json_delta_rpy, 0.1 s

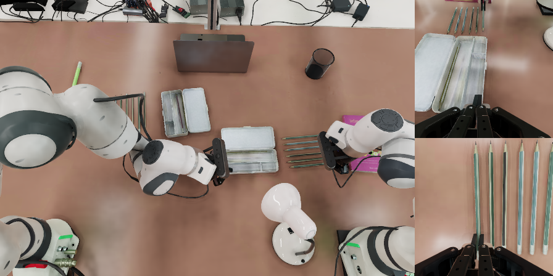R 297 -446 20, 1 0 -100, 99 13 1, 6. L 252 -66 40, 9 -66 -74, -99 -13 -1, 0. Camera -23 14 965, 39 0 -92, 3 -100 1

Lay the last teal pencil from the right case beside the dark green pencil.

{"right": {"grip": 0.00}}
